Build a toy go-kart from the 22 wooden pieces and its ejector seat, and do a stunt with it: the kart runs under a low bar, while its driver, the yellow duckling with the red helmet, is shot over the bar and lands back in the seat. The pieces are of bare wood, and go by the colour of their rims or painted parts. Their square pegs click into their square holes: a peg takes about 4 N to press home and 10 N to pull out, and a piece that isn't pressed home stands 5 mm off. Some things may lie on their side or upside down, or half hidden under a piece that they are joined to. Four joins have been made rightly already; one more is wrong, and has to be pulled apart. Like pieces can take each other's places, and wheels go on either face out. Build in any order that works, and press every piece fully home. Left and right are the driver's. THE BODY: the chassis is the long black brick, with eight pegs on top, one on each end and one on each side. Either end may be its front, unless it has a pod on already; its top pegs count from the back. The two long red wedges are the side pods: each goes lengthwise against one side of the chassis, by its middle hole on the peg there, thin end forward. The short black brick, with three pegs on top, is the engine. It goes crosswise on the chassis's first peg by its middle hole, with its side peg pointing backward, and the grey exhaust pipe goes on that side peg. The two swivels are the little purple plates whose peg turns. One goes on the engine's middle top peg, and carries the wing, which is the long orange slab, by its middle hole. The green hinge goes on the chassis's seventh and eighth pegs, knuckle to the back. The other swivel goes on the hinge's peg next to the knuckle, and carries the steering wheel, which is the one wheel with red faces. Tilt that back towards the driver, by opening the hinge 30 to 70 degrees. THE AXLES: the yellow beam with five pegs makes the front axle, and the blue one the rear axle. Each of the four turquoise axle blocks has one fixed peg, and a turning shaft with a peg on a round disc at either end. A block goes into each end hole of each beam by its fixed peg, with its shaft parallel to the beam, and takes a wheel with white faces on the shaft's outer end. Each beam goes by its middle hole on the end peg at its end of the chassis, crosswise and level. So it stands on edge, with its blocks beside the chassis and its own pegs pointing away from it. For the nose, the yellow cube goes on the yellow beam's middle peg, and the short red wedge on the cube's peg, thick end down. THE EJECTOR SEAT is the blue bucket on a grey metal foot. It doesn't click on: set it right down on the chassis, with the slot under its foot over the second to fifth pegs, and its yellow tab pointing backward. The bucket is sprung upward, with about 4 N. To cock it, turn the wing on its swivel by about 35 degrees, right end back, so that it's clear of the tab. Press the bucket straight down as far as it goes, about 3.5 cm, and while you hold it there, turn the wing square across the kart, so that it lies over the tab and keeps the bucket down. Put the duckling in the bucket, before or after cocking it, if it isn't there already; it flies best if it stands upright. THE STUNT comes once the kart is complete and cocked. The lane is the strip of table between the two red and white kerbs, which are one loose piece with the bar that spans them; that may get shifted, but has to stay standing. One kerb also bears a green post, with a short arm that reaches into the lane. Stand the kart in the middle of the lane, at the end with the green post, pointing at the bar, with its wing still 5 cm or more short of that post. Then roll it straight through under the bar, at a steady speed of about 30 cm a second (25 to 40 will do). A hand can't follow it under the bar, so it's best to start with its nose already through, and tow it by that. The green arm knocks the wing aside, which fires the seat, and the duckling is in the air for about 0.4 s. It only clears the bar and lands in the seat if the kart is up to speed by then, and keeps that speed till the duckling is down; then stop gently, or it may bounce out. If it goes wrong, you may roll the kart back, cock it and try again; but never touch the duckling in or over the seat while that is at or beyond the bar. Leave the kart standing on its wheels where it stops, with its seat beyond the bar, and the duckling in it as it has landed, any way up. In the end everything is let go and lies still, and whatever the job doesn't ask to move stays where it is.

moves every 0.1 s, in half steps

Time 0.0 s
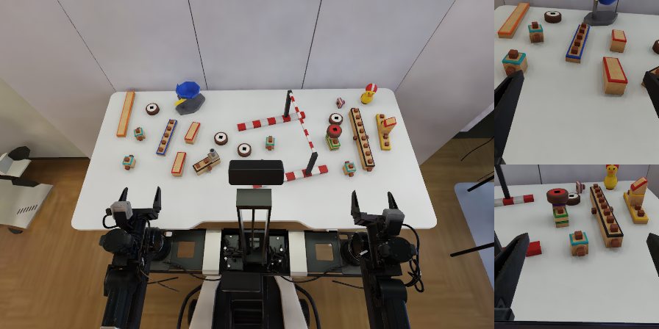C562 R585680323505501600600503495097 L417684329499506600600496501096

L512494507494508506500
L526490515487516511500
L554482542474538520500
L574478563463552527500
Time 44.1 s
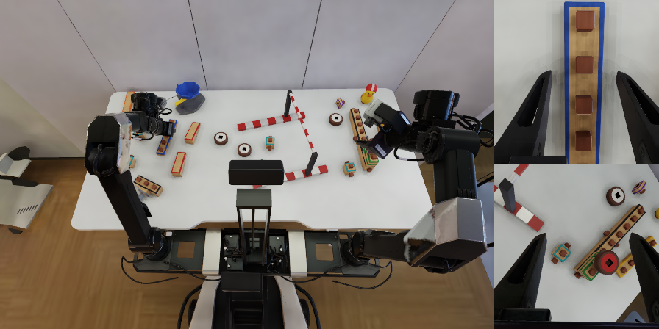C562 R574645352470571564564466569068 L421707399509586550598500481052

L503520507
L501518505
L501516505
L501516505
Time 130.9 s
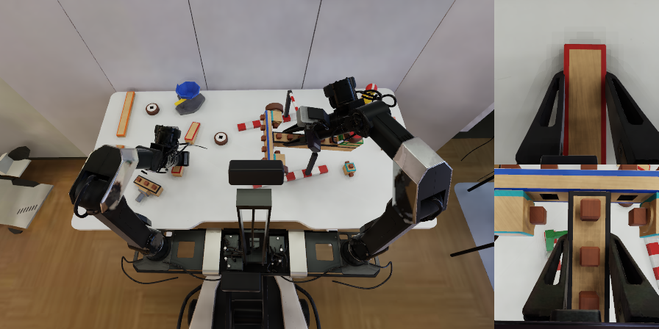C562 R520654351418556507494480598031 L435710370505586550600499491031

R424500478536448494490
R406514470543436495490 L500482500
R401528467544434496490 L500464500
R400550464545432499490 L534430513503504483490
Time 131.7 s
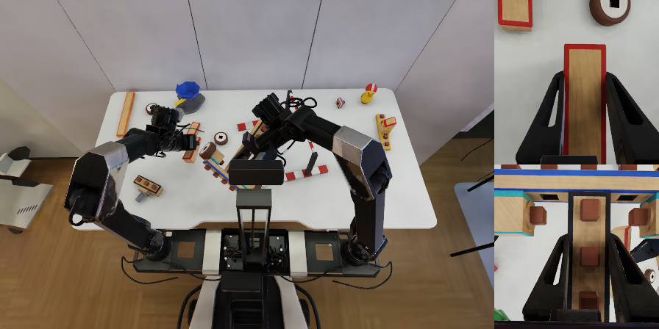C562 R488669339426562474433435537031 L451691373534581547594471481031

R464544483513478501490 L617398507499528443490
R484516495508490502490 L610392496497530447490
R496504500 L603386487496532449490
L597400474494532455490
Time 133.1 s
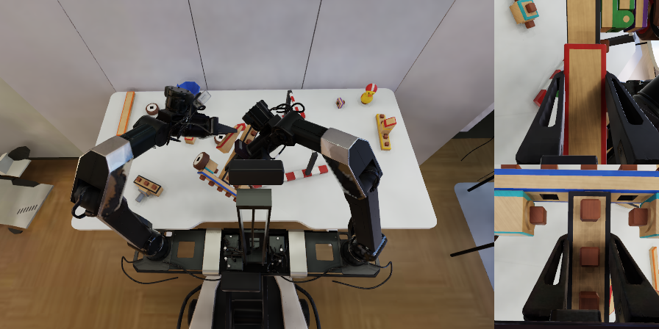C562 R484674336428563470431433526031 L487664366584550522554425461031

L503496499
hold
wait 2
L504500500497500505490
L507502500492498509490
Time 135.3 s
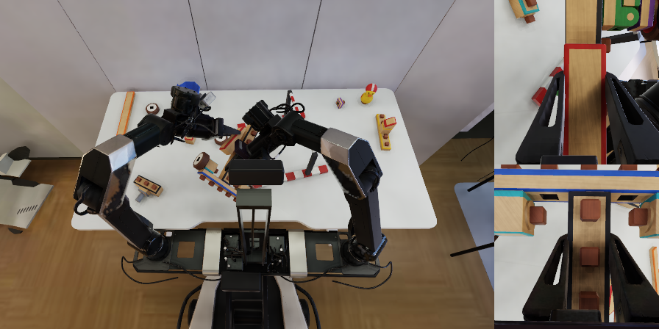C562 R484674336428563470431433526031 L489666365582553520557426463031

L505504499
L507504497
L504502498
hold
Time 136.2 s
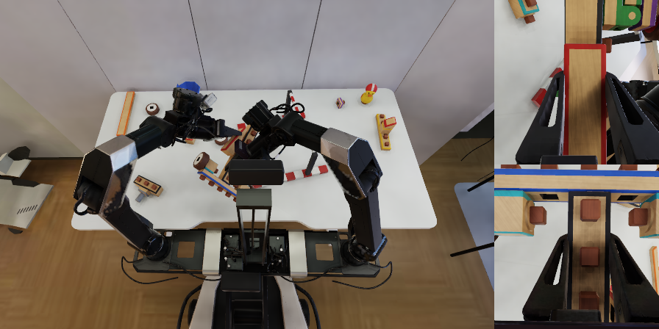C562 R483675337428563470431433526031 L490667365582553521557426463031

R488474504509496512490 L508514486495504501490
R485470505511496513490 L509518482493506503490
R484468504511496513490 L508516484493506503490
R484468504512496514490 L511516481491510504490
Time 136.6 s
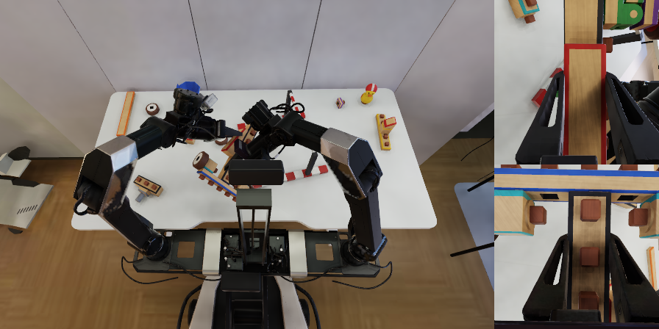C562 R483674337427562470431432525031 L490667364582553521557427463031

R483464506514494515490 L513518478491514504490
R484464504514494515490 L513520478491506504490
R484466504512494514490 L511522478493496503490
R484466504511496516490 L508522479491498499490
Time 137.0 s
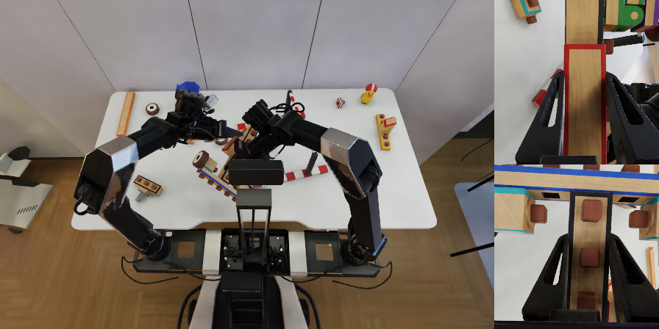C562 R483674337427562470431432525032 L491668364581554523558427464031

R484466504511496516490 L508522479487504495490
R483468506512496514490 L509520477488512497490
R483466506514496515490 L511516478493518500490
R484468507512496514490 L510512480493512503490
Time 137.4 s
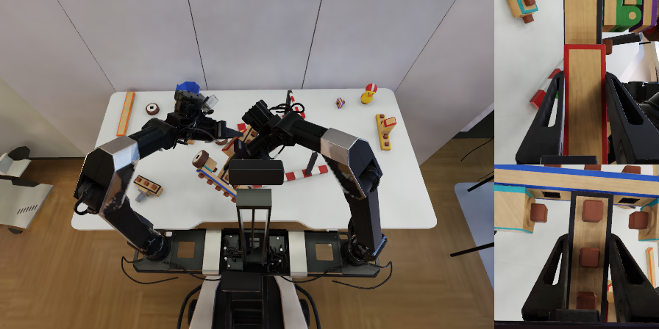C562 R483674337427562470432431525032 L491668364583552521556426463031

R487472506511496513490 L510512480492506505490
R487472506511496513490 L508512479492504505490
R487472506512496512490 L510512480493506503490
R487472506512496512490 L510514480493506503490
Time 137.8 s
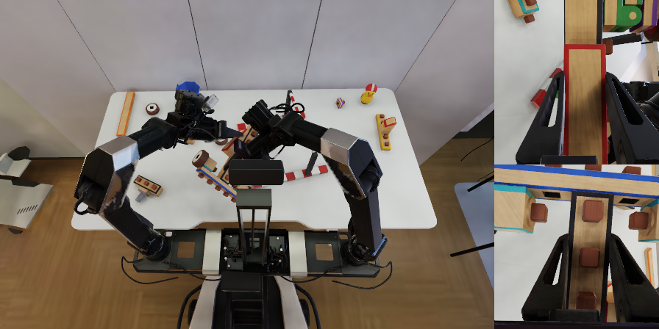C562 R483674336427561470432431525032 L491668364582553521557426463031

R487472506512496512490 L510514480493506503490
R487472506511496513490 L508514479493506503490
R487472506511498513490 L508514479493506503490
R487472506511498513490 L510514480492506502490
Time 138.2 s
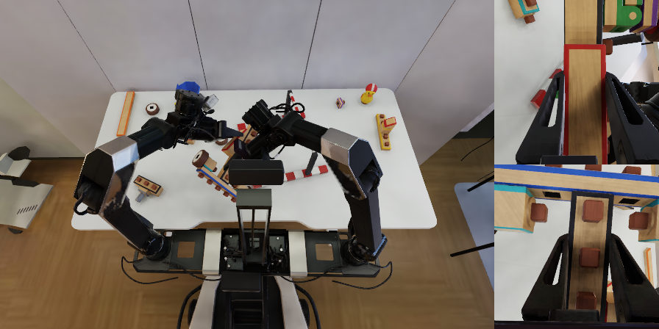C562 R483673336427561470432431524032 L491668364582553522557427463031

R487472506510498511490 L510516480492508502490
R487474506510498511490 L510516480492508502490
R487474506510498511490 L510516480492506502490
R487474506510496511490 L507516481492506502490
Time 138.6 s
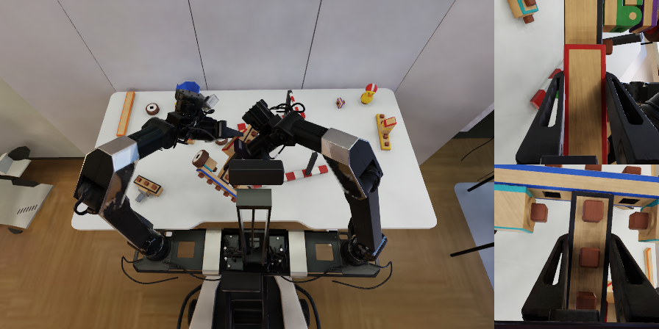C562 R483673336427561470432431524032 L491667364582553521557426463031

R487474506512496512490 L507516481493508503490
R486474508512498512490 L507516481493508503490
R486474508511498513490 L507516481492506502490
R492484505507498509490 L506510485495504501490
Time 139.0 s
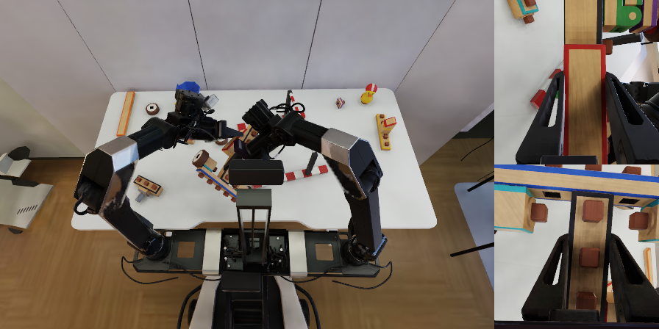C562 R483673336427561470432431524032 L491667364582553521557427463031

R497490505502500504490 L504506489
R500496504502500501490 L502502492497504501490
R501498503500500500490 L501500494
R502504501499502497490 L502498497500502500490
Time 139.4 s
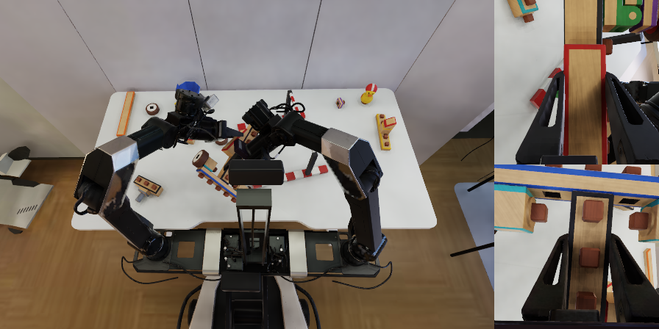C562 R483673336427561470432431524032 L491667364582553521557426464031

R504508500498502496490 L498496499
R507512500495504492490 L497492501503500499490
R510516499493504491490 L497490505504498498490
R509514501495504492490 L497492505
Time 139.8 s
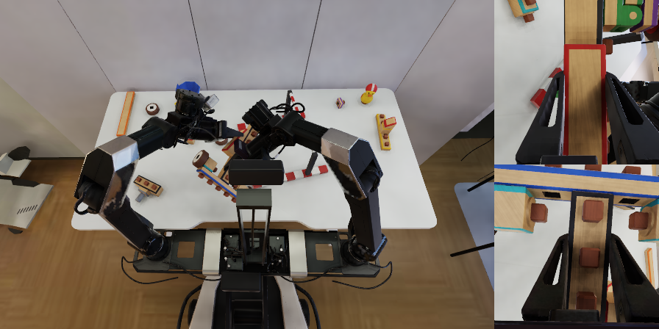C562 R483673336427562470432431525032 L491668364582553521557427463031

R507512500494502494490 L496492502
R507512500496502495490 L497492501
R507512500496502495490 L497492501
R507510500496502495490 L497490501
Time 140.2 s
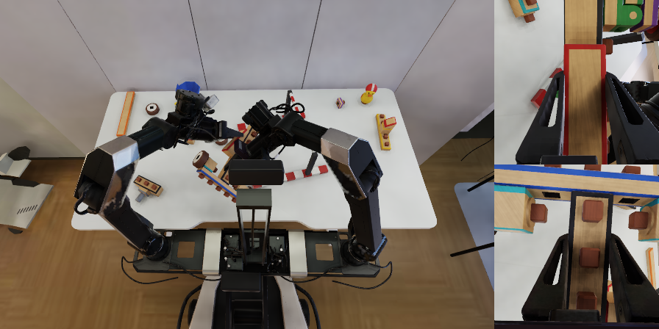C562 R483674336427562470431432525032 L491668364582553521557427463031

R507510500496502495490 L499490502
R504508500496502495490 L499490502
R504508500 L499492502
R503506499 L499494502
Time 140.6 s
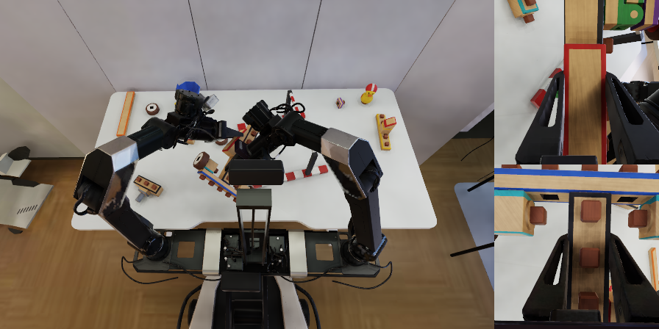C562 R484674336428562470431432526031 L491668364582553521557427463031

R502504501 L499494502
R502504501 L499494502
R502504501 L499494502
R502504501 L499496502
L499496502
L499496502
L499496502
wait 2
R497500501502500501490 L501500498500502500490
R496494502503500502490 L502502497
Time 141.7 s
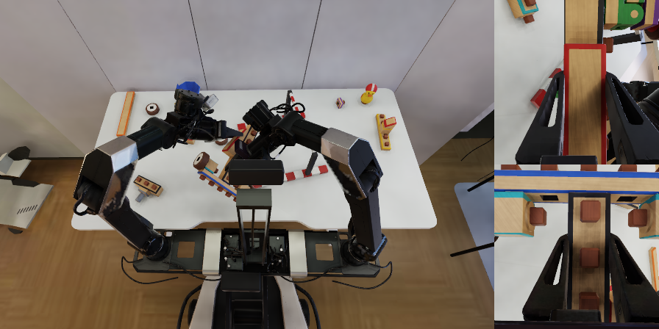C562 R484674336428562470431432526031 L491667364582553521557427463031

R497496501 L502504497497502501518
R497496501 L503504495497502501518
R497496501 L503506495497502501516
R488482500506496510490 L503520495493500503500
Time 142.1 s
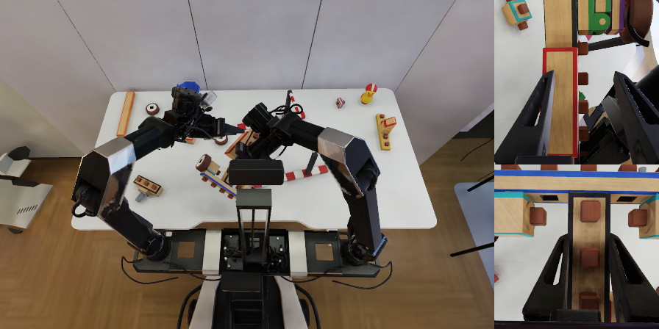C562 R485678337431565469428438530031 L491664364583550523555426460048

R489470498509494512490 L501528494492500505500
R489470498509494512490 L501528494491500507500
R492474498508496510490 L501524494492502505500
R494484499505498508490 L502516497
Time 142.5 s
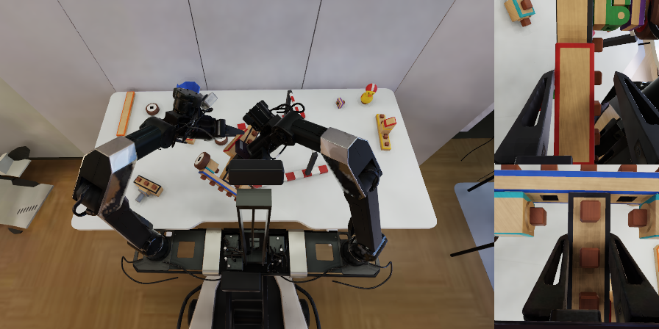C562 R484675337428563470430433527031 L491666364583552522556426462048

R497494498 L502510497
L502506497
hold
hold
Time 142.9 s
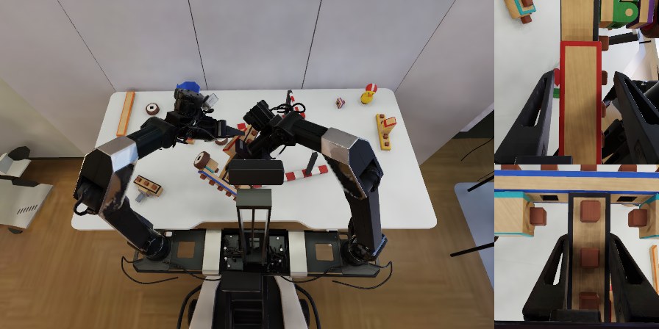C562 R484675337428562470431433527031 L491667364583552521556426463048

hold
hold
hold
L484490495
L469480493
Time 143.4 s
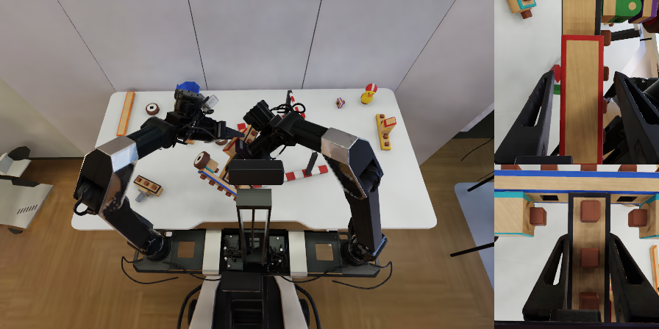C562 R484675337428562470431433526031 L490667363582554519557426464048

L435484512507492509500
L409490532515484518500
L400528562517476534500
L408556580518472544500
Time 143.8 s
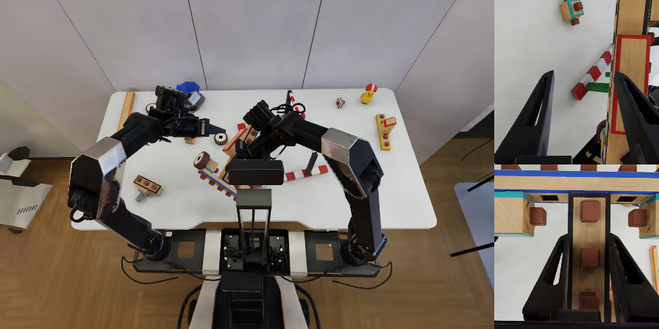C562 R484675337428562470431433526031 L476668368573562530569438463048

L413576588512474549500
L412584585509476552500
L408584585506480552500
L407582582505482554500
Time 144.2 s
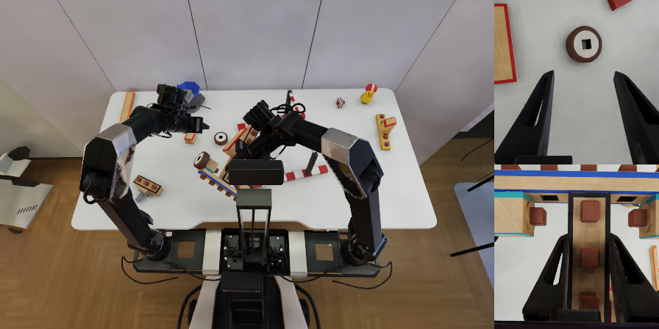C562 R484675337428562470431433526031 L459683384540579546591471471048

L413582576503484550500
L422584568498488546500
L456570546497492524500
L488556528499496506500
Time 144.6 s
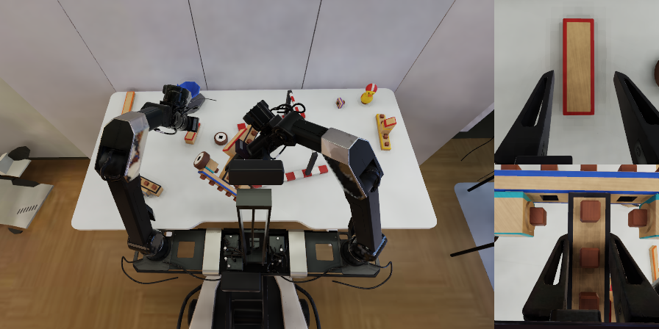C562 R484675337428562470431433526031 L445699397511587549598499479048

L499528513
L498510503
hold
L498498503
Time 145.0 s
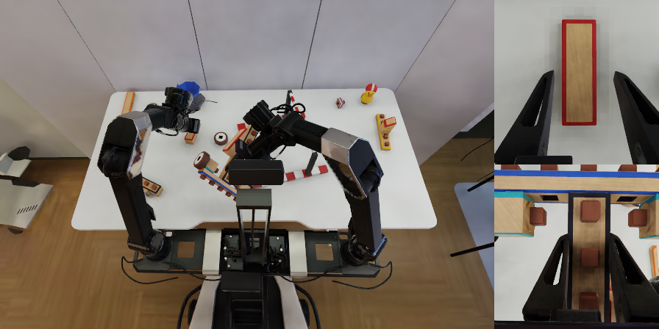C562 R484675337428562470431433526031 L445702398511587548598500479048

L498498503
L498496503
L496498502
hold
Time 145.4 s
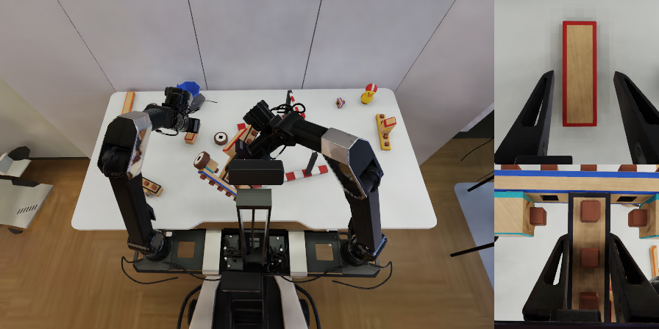C562 R484675337428562470431433526031 L445702398511587549598499479048

hold
hold
hold
L502514508
L502524515
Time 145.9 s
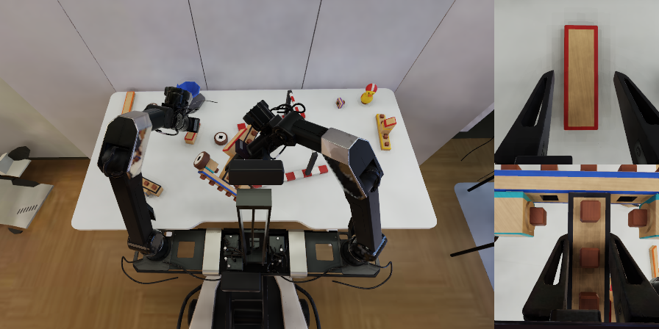C562 R484675337428562470431433526031 L444702399511586550598499479048

L502532515
L500526507
L500520507
L500516507
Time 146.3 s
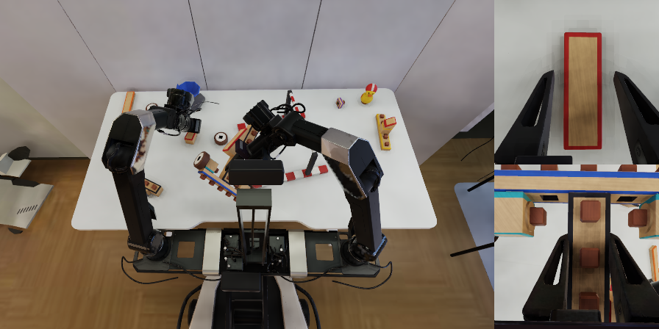C562 R484675337428562470431433526031 L445706401511586550598500479048

L502518508
L500518507
L501516505
L501516505
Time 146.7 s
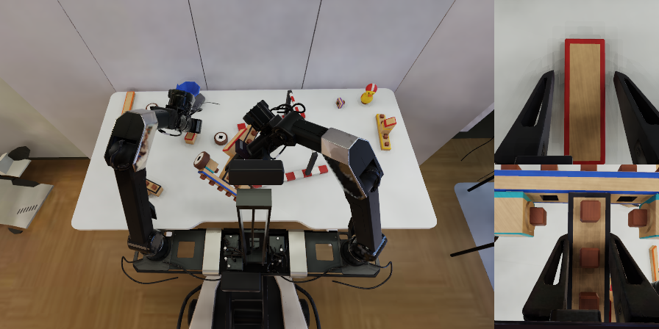C562 R484675337428562470431433526031 L445709403511586550598500479048

L501514505
L502510504499500502460
L502506501499500502460
L503504499499502502464
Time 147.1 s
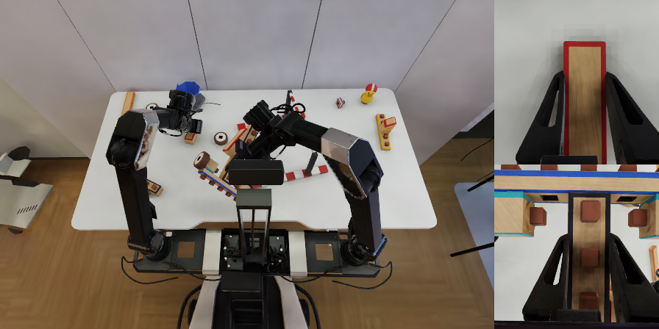C562 R484675337428562470431433526031 L445710403511586549598500479031

L500502500499500502469
L500502500500500500469
L500502500500500500469
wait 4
R507494509496510495490
R516490516492520493490
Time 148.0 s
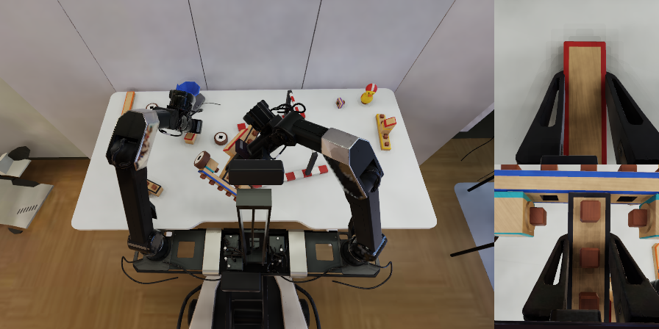C562 R484674337428563472431435530031 L445710403510586549598500479031

R536478533487544490490
R554470551484564488490
R567464559480574490490
R569462560478576494490
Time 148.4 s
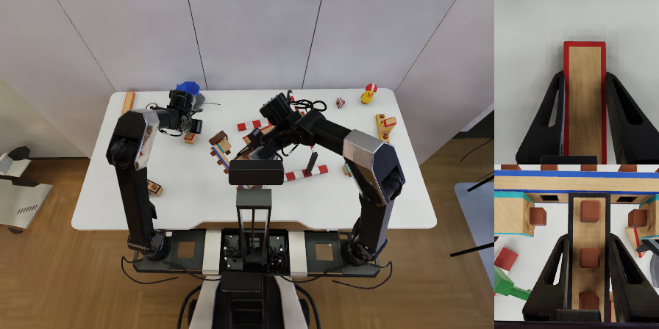C562 R494669346426567495447447566031 L445710403510586549598500479031

R570466558478578498490
R570466558477580503490
R572464555479578508490
R572464555480578514490
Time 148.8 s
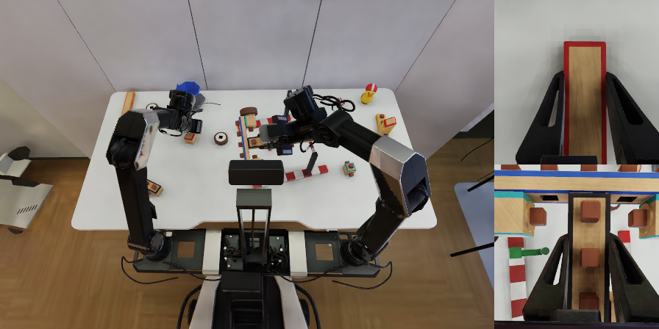C562 R507662357429566524494460592031 L445710403510586549598500479031

R573464553482578519490 L508486502502502497490
R572466550480578521490 L519472504504504493490
R572466550482576526490 L547446530516508484490
R572464550484574530490 L576424557529514475490
